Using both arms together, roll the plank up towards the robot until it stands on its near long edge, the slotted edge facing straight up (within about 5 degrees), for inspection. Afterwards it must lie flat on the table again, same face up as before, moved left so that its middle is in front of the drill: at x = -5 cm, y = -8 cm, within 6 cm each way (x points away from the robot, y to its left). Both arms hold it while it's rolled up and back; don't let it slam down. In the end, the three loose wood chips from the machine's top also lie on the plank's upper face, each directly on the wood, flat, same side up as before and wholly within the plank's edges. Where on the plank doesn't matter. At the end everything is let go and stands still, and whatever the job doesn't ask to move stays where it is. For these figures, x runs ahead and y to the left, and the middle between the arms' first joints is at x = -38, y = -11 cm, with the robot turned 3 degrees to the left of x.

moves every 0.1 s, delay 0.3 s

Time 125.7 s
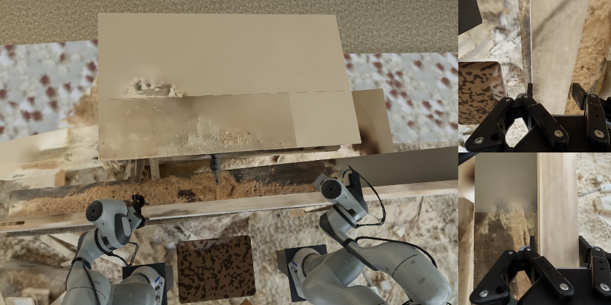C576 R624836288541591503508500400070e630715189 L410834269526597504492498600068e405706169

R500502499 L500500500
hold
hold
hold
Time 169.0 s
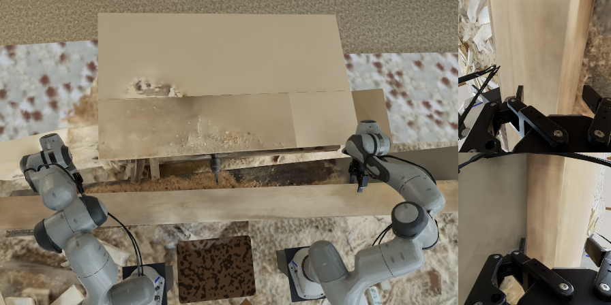C576 R656863298503562422503422438085e654748252 L318864284513569429497572570085e372746255

R501467502516495500500 L503463503509495501500
R502456497520493497500 L506451501513495501500
R501463491519494496500 L507457498514496502500
R499474493518494495500 L511468498515497504489
R501473493518494494500e479462447 L512468499516497505489
R501471492518494493500e473464445 L514466498518498506483
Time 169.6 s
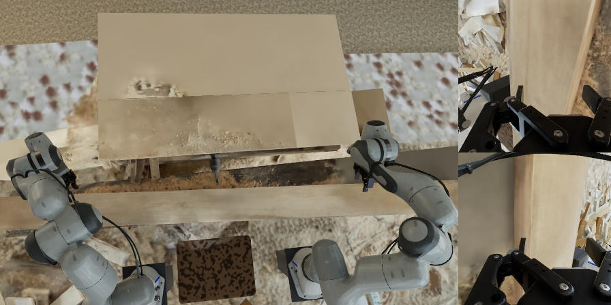C576 R657848299511579439507438422085e650733238 L319848286515580442490559580085e375732245

R501472492519494493500 L514468497518498506491
R501484493512497496500 L515470497518498506484
R500495495504499499500 L514470498518498505491
R499501502 L515471501517498505485
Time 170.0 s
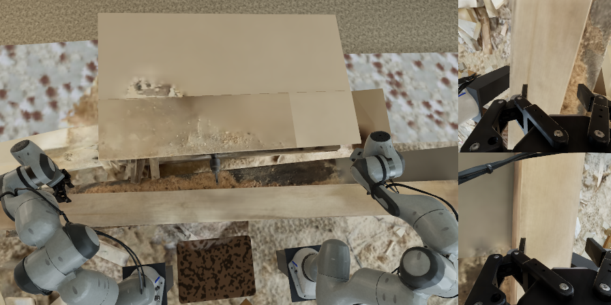C576 R657838297521589459509457410085e642720222 L323835287511592462484540590069e381717230

R499499502 L518472502516497505492
L524478507512495505488
L528483511509493504494
L520491509504495502500
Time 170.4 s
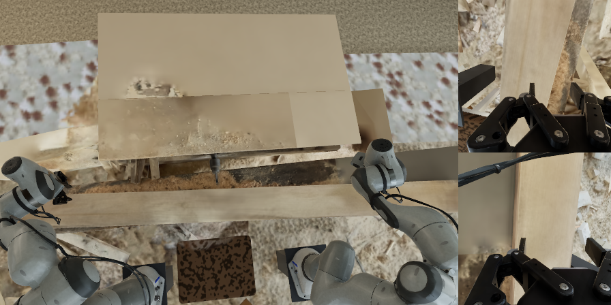C576 R657836296524591466510463408085e638716214 L329820288504599490477511597048e390706207

L519495510502494501500
L523495513501492501500
L533493518502492501500
L532495517501491500493
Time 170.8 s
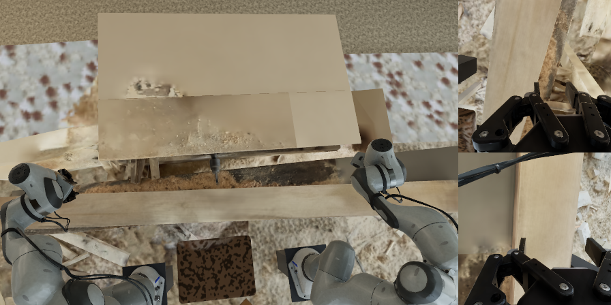C576 R657836296524591466510463408085e638716214 L338815292501600498468502595042e394704198

L529497515500491500493
L531497518500491500494
L520497512499494500500
L518498511499494500500
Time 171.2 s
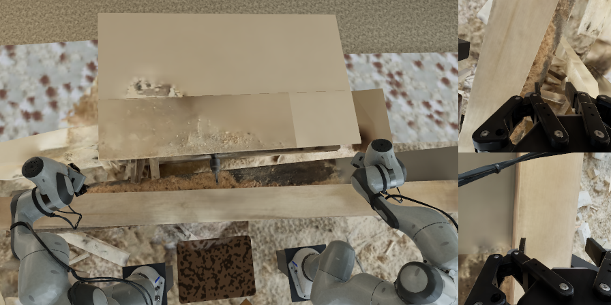C576 R657836296524591466510463408085e638716213 L349813299500600500457500590038e396704197

L523497514500492500500
L534496520500491500500
L521498512499494500500
L517498511499494500494
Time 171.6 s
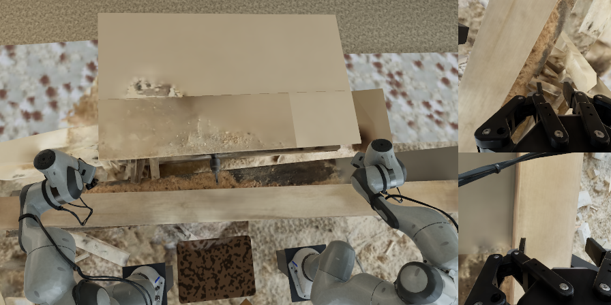C576 R657836296524591466510463408085e638716213 L360811306500600500446500584035e397704199

L523496514500492500494
L534495519500491500495
L521498512499494500500
L518499511499494500500
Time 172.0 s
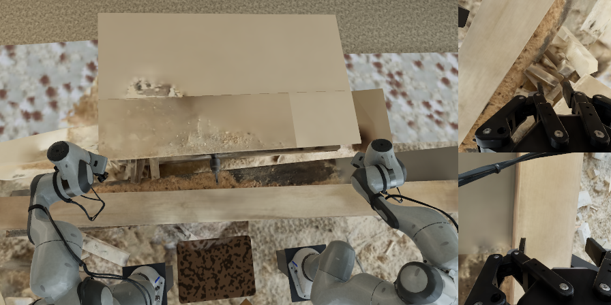C576 R657836296524591466510463408085e638716213 L370810312499600500437499578028e398704202

L523497514500492500500
L534495519500491500500
L521498512500494500500
L518499512500494500495
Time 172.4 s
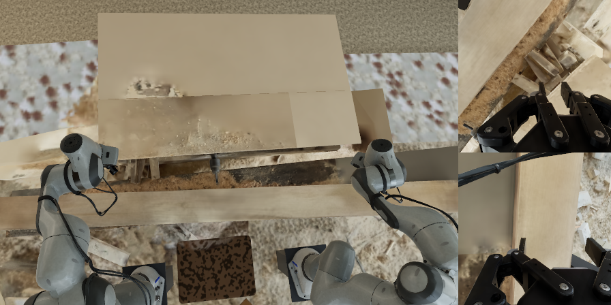C576 R657836296524591466510463408085e638716213 L378809317499600500430500571028e399704205

L523498515500492500495
L533497521500491500500
L520500513499494500500
L516500511500493501500
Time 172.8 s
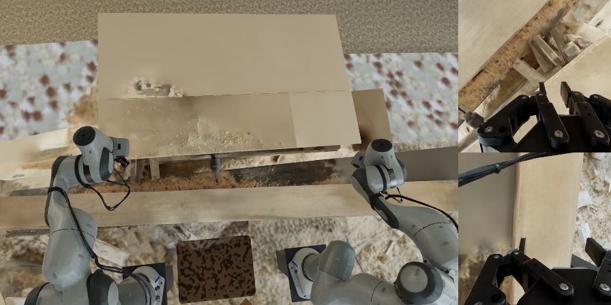C576 R657836296524591466510463408085e638716213 L390807324500600501421499562023e400705209

L522500514501490502500
L533501521501490502500
L520503514500494502500
L515502513500493502500
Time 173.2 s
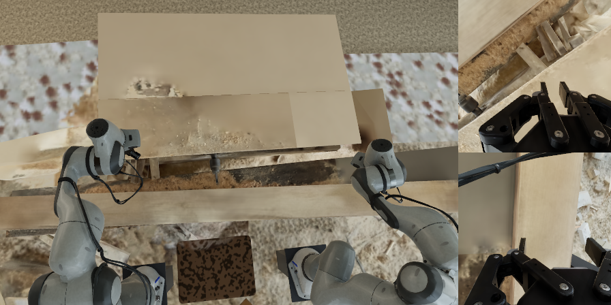C576 R657836296524591466510463408085e638716213 L400807330499600501414498551023e402707214

L521501515501490502500
L532503521501489502500
L519504514500493502500
L516502513500493502500
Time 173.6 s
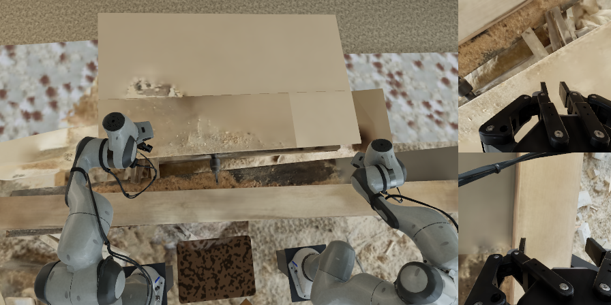C576 R657836296524591466510463408085e638716213 L410807337497600502408496540023e403709220

L521500515501490502500
L532503520501489503500
L520504514500493502500
L516502514500493502500
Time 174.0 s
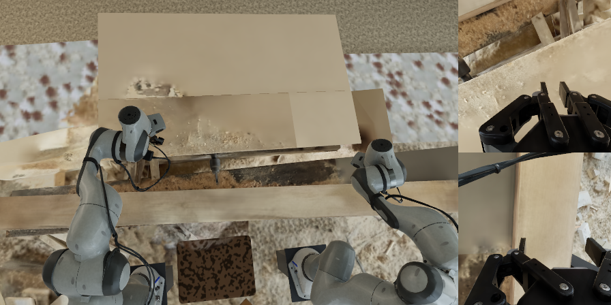C576 R657836296524591466510463408085e638716213 L419808344495600503404494527023e406712226

L520501516501490502500
L530503520501490503500
L521504514500493503500
L511501511500494502500
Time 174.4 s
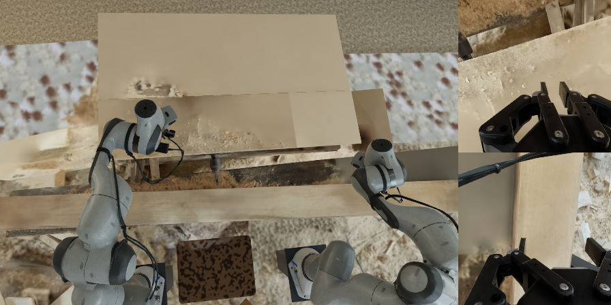C576 R657836296524591466510463408085e638716213 L429809350492600503401491514023e409716233

L510499509501494501500
L515501510501495501500
L512502508500496502500
L507501507500497502500
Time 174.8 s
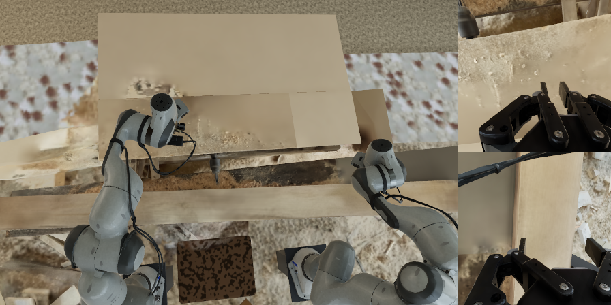C576 R657836296524591466510463408085e638716213 L437810356490599503401490504023e412721240

L505500505500497501500
L505501504
L505501504500498501500
L506501504500498501500
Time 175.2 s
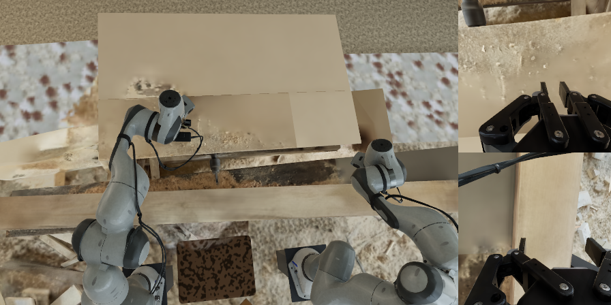C576 R657836296524591466510463408085e638716213 L441811359488599503401488498023e415724243

L506500504500498502500
L502500503
hold
hold
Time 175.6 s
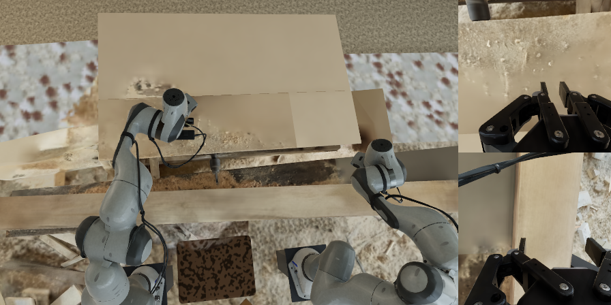C576 R657836296524591466510463408085e638716213 L444811360488599503401488495023e416725244

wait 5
L512508494500505500500
L523516488499510500500
L530522485499511500500
L518514491499507500500
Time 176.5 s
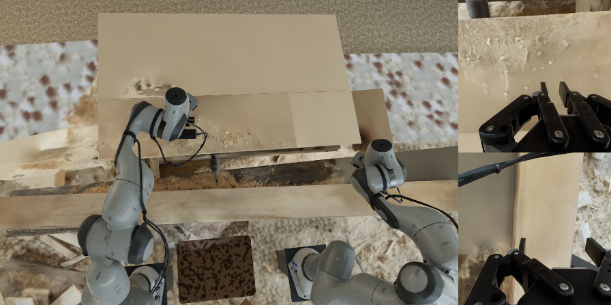C576 R657836296524591466510463408085e638716213 L445812360486599503401487498023e417726245

L516512492499507500500
L522515490499510500500
L529521487499511500500
L519515491500508500500
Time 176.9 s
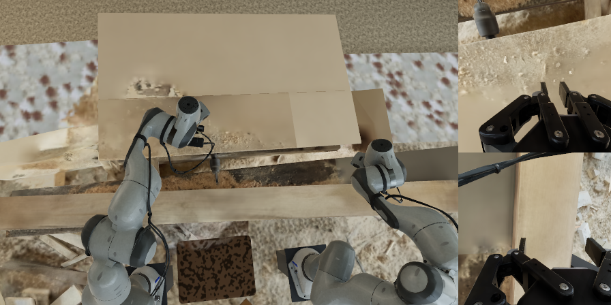C576 R657836296524591466510463408085e638716213 L454818355487599503402486511023e420726244

L512510494499506500500
L512509494499506500500
L515511493499506500500
L512509495500504500500
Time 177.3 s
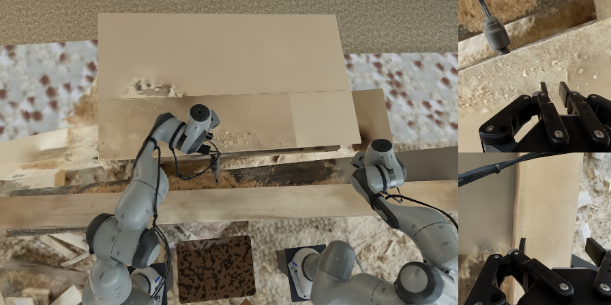C576 R657836296524591466510463408085e638716213 L462825351486599503404486524023e422727244

L508506497500503499500
L507505497500503500500
L507505497500503500500
L507505498
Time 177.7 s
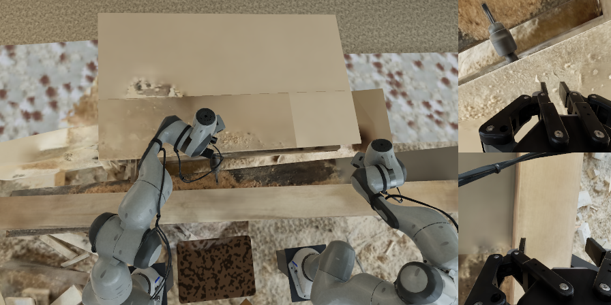C576 R657836296524591466510463408085e638716213 L467828349486599503406486530023e423727244

L506505498500502499500
L506505498500503500500
L505504498
L503502500
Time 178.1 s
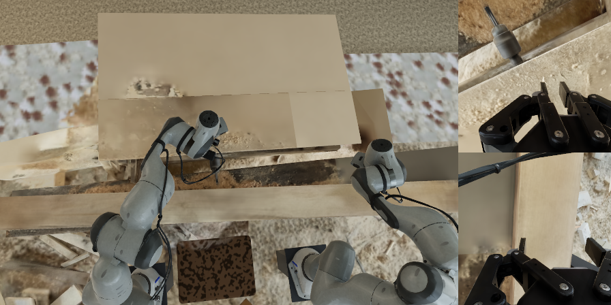C576 R657836296524591466510463408085e638716213 L470830347486599503407486534023e424728244

hold
hold
hold
hold
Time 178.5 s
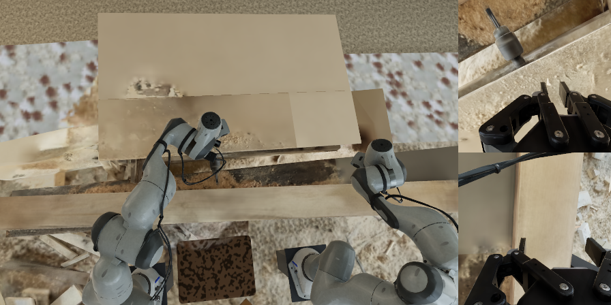C576 R657836296524591466510463408085e638716213 L471831347486599504408486536023e424728245

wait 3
L500506500500500499500
L500511500
L500511500
L500508500
L500505500
L499505500
L499505500
